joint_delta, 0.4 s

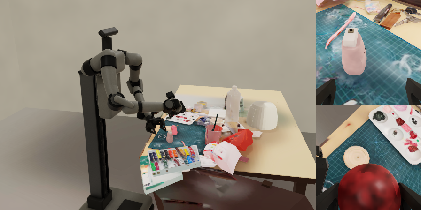R joints -27 27 -39 -92 -3 -18 -82, 399 50 161, -37 69 -61, 74 62 25, 59. L joints 13 47 -50 -122 10 3 17, 334 -20 54, 75 -56 -35, -60 -80 -2, 73. Camera 892 -1666 861, -31 89 -34, 94 33 0

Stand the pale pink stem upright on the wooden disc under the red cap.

R456460475540492538485495 L614359599508429577498499
